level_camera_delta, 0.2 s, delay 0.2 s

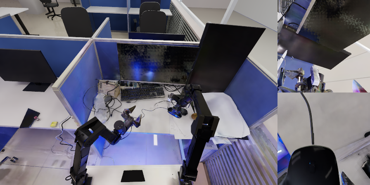R 276 728 523, -40 91 8, 54 16 83, 59. L 12 720 501, 58 -12 80, -48 -85 22, 87. Camera 893, 2 72 69, 100 -3 0

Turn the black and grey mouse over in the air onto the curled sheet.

R548528485518470481471 L500500500500500500501
